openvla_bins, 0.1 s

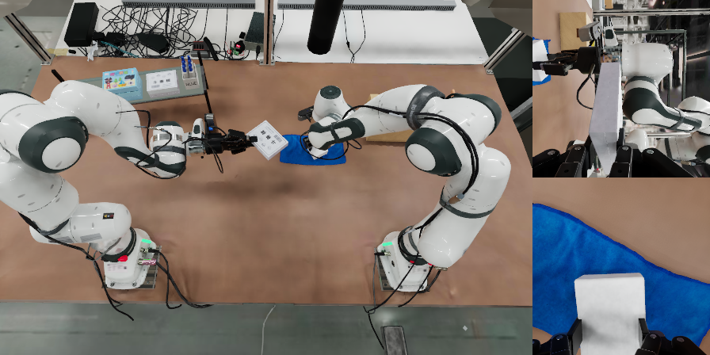R 222 -141 1277, 2 41 91, 90 -40 16, 59. L -44 -130 1032, 100 -5 4, 1 -41 -91, 25. Camera 1159, 2 -40 -91

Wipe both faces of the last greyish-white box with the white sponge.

128 129 130 128 128 127 57 129 127 127 128 129 129 0
